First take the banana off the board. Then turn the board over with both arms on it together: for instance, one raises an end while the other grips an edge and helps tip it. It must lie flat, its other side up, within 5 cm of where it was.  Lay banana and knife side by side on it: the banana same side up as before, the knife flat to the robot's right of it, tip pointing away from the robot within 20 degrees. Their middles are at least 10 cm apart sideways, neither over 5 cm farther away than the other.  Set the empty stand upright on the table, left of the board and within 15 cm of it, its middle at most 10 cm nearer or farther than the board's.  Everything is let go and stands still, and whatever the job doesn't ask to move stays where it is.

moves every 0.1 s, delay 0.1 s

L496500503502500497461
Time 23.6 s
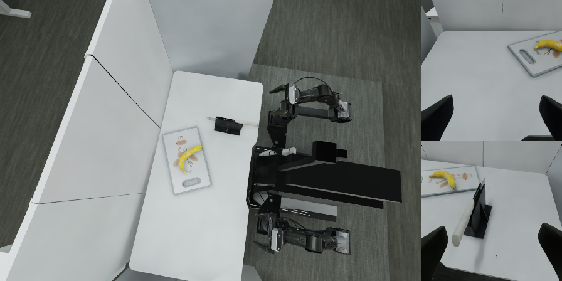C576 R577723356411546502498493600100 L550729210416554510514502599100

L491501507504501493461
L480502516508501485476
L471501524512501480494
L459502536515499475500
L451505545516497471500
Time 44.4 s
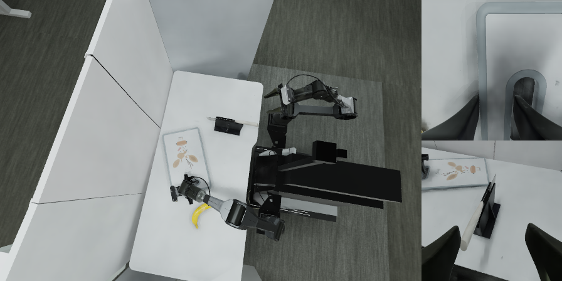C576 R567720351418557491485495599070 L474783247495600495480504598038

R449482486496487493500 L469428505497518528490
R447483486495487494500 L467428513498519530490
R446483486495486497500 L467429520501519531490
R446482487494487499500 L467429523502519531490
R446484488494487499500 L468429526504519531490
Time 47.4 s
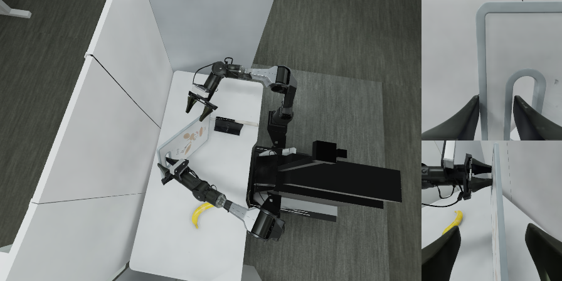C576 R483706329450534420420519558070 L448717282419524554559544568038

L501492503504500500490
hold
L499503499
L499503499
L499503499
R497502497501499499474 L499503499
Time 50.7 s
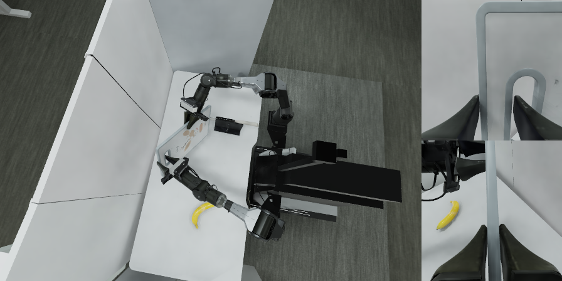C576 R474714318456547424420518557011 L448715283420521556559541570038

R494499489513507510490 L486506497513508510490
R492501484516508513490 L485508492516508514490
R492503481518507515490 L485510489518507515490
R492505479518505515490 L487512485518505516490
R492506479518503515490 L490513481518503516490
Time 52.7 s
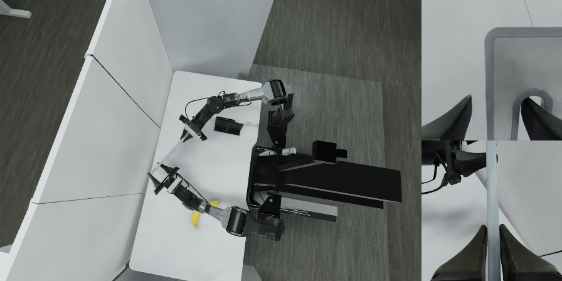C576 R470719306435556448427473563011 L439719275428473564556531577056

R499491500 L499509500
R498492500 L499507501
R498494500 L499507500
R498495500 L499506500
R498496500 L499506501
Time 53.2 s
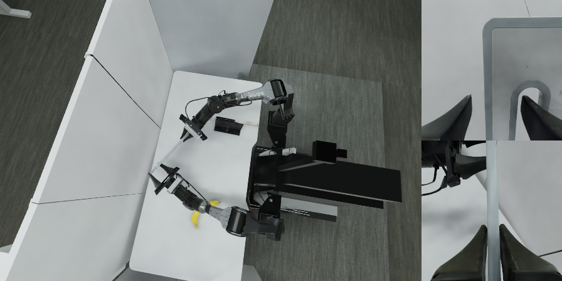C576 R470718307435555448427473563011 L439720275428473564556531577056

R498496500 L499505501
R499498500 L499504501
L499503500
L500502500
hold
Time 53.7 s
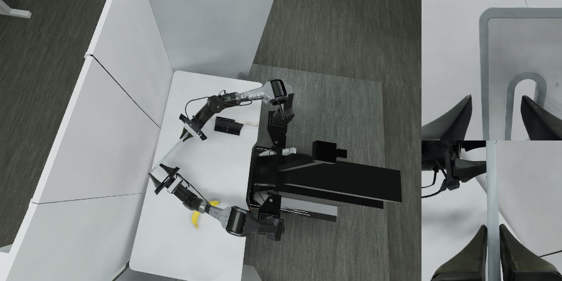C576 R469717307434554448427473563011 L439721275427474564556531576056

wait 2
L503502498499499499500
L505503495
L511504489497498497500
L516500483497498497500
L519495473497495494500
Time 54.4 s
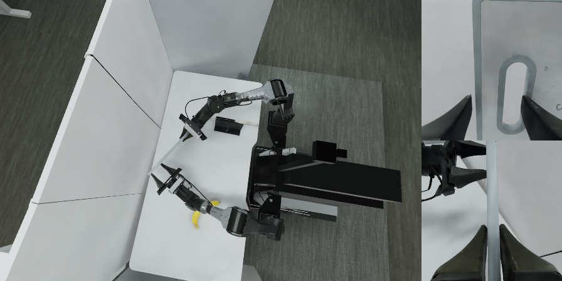C576 R469717307434554448428473564011 L442726273426481564558529576056

L519493465498492491500
L519494454499488485500
L518496445501484479500
R501505494503499501490 L521503435504480473500
R502510488506498503490 L525509430505478470500
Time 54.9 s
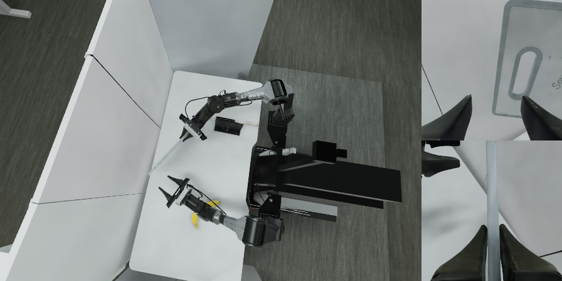C576 R469717306434554448428473564011 L451727254414503551551518584056

R507521476513496507490 L529517432508476468500
R511531466520494511490 L532522436510475467500
R515539462525491514490 L533526445512474467500
R517543462528488516490 L533528453514474466500
R516545470527487518490 L534533465514474465500
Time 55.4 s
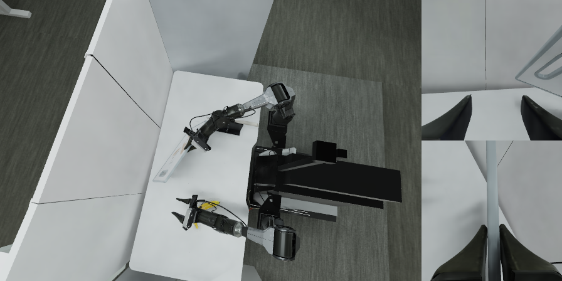C576 R476729293432557454427450547011 L465738229412541523520489597056

R514545476527486519490 L535537473514475464500
R511546485523485523490 L538541484513476463500
R509547491520484525490 L539541492512477463500
R509545500513482526490 L538537498510477464500
R510542505508480526490 L538538502508479464500
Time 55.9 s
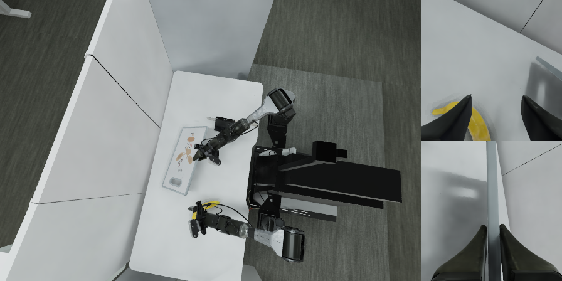C576 R483749287426551457438423515011 L482756220441580505473474593056

R513535507504479522490 L536536505506480466500
R514530508502479519490 L534533507505482469500
R513520503501483513490 L526522507503486477500
R512515500500487508490 L518514507503490484500
R508511498502492504490 L509506506502495492500
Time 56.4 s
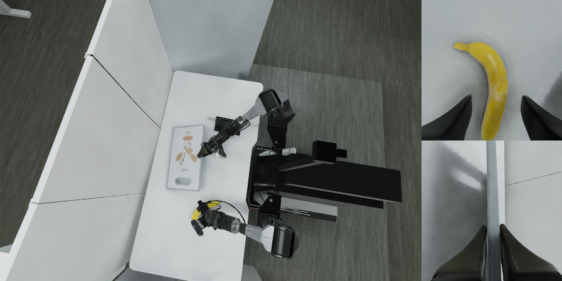C576 R487760292427537443454411501011 L496769221477597499443487581056

R506510496504495501490 L502501506501498496500
R506512496507497500514 L499499505
R505515497510498499506 L498498505
R506520497513499497515 L498498504
R508528498514500493509 L498498504
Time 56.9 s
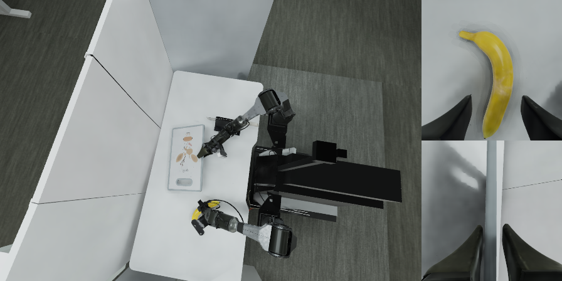C576 R487758291426536443459409495023 L497770221480598499441489580056

R509535500515501491517 L498498504
R509538501515502490512 L499499503
R508540502515502490518
R507542502516502489513
R507543502516501489518
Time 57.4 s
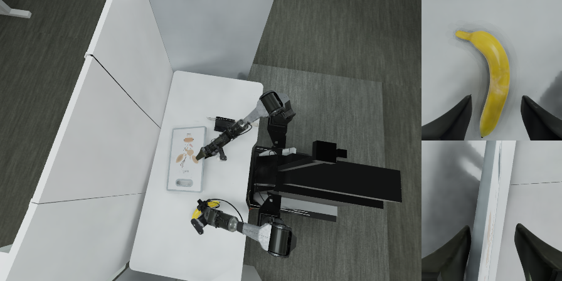C576 R486762289425545451457411484052 L496769222480598500441488580056

R508545502516501489512
R509546503514501489517
R511546503513500489512
R514542505510499490511
R516537506508499490506
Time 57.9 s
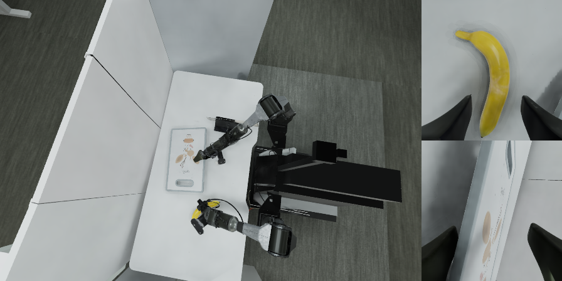C576 R486767288425553459453415476079 L496769222480598500441488580056

R519534508507499491500
R522534509506498491500
R524533510506498491500
R524530510505498492500
R525526511505498493500
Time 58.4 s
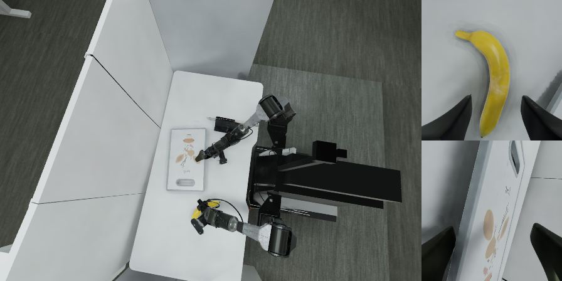C576 R489769290427556461451417474082 L496769222480598500441488580056

R527525512504498493500
R522525509504498493500
R517524506504498494500
R517532506505497491500
R519539506506497489500
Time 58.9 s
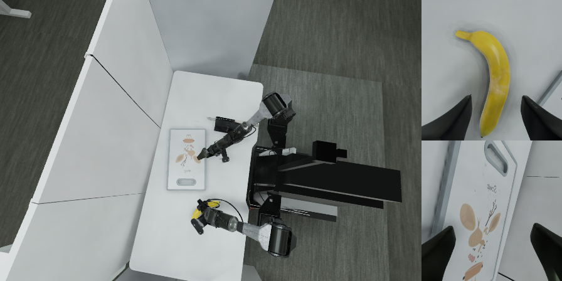C576 R490765291424551460455414476082 L496769222480598500441488580056

R520541506507497488500
R520541507507498488500
R518537507506498489500
R514528505505499492500
R508516502503499495500
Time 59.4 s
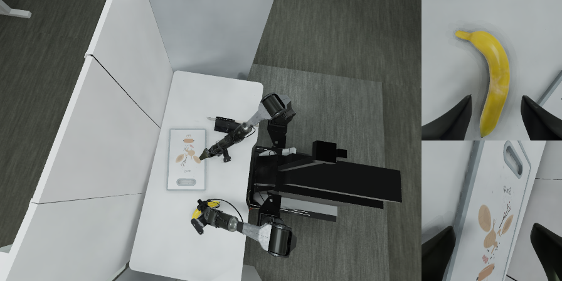C576 R495773293429559461449419471082 L496769222480598500441488580056

R502506501
hold
hold
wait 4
R501494501 L499506500
R503488502 L497512501
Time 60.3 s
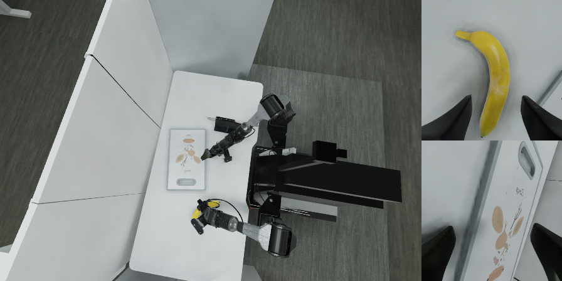C576 R496775293431561462447421470082 L496770222481598500441488580056

R506478511496504499516 L492525502
R508468520493508497516 L489535503
R508462536487516494508 L488538503
R507460548483523492500 L490537503
R506461558478529490500 L494527501
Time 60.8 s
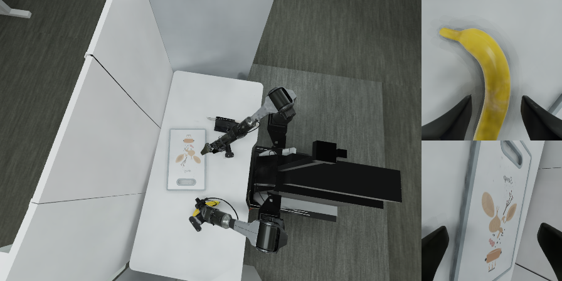C576 R498763303428560465440421487098 L493782224481598500440488579056

R505463563475533490500 L497518500
R506465566472536491500 L499509500
R507466567472536492500 L500504499
R509467567471536494500 L501503499
R510467567471537495500 L501502499
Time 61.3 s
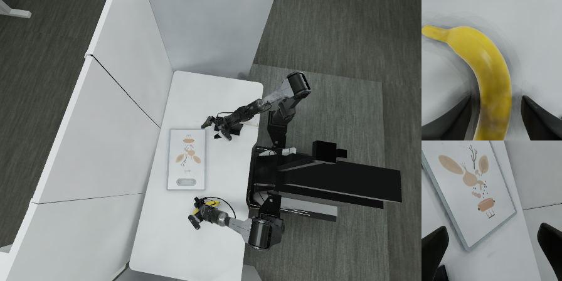C576 R499748331422559481439435546098 L492786224481598500440488579056

R512468567472537497500 L501502499500501501460
R514469567473537498500 L501502499500501501460
R516469567472537500500 L501501499500501501460
R518470567472538501500 L502501499500501501466
R519470566473538503500 L502501498500500500466
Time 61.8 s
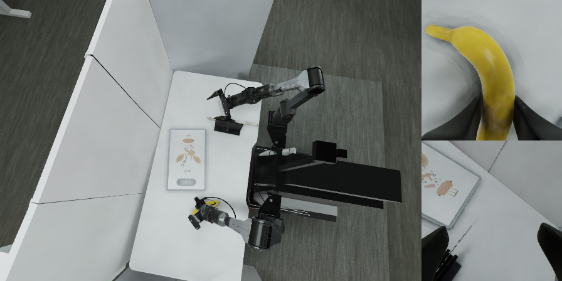C576 R505736360419558501476464590098 L491786224480598501441487579034

R519468566474539505500 L502501499500500500467
R518469560478535506500 L502501499
R517471555481532507500 L501501499
R514477540487523506500 L501501499
R511482529491517505500 L501501499
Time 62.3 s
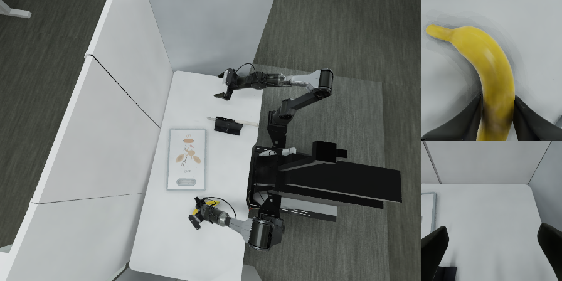C576 R512727384422558523525495597098 L491786224479598501441487580034

R507488515495509503500 L501501499
R503491507498504502500 L501501499
R501493503
R501493502
R500493502
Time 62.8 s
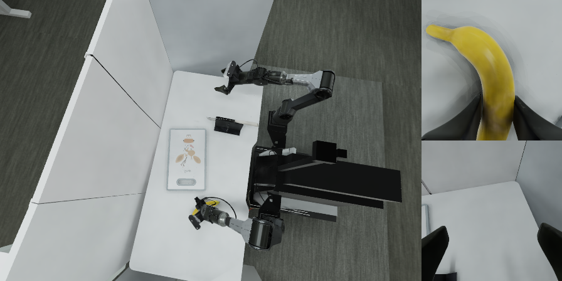C576 R514725387423558527532499595098 L491786224479598501441487580034

R500493501
R500494501
R500497500
hold
hold
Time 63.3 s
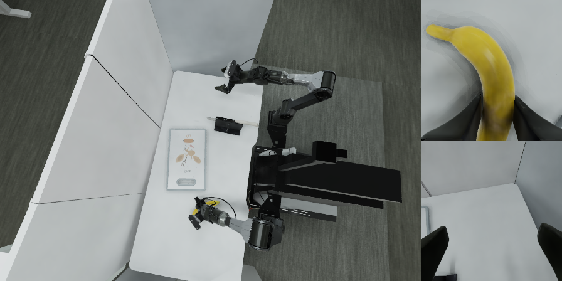C576 R514724387422557527532499595098 L491786224479598501441487580034

hold
L501495499
L501489499
L498478504500502500490
L494467509500504500490
L482460526501509502490
L471457542502515504490
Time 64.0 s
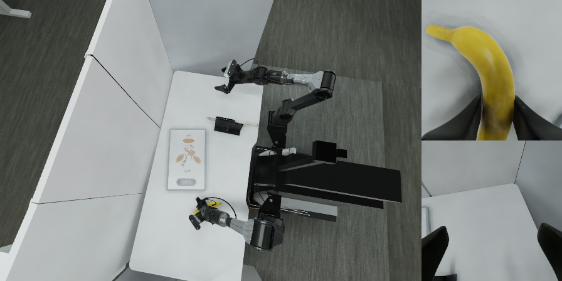C576 R514724387422557527532499595098 L493782225484599500444492583034

L463464562502523505490
L460474574502527504490
L462484581501530503490
L464487584501531502490
L469490582501531502490
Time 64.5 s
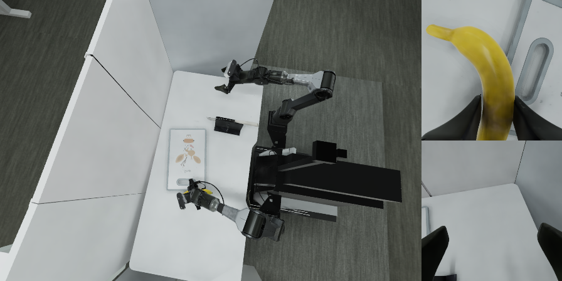C576 R514724387422557527532499595098 L477776252483598507480490597034

L473492579502530502490
L481499564502525502490
L486506551502520502490
L491509533502511502490
L493510520503506502490
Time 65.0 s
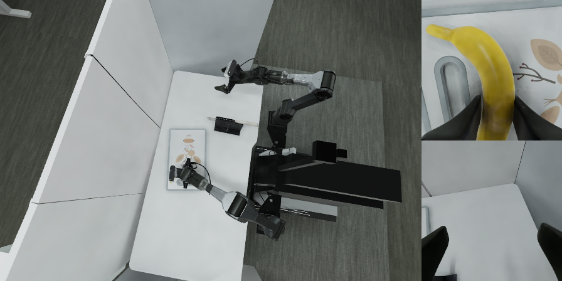C576 R514724387422557527532499595098 L470781274487599511512490599034

L495503513503502503490
L494499511503501503490
L495499510503500502490
L496498509503500502490
L496498509503500502490
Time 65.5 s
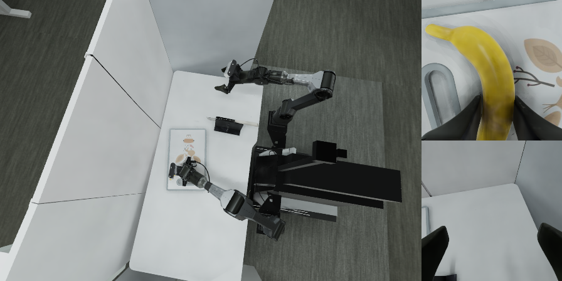C576 R514724387422557527532499595098 L470783276488599512515490598034

L496498509503499502490
L496498508503499502490
L496498508503499502490
L497498507
L497499507
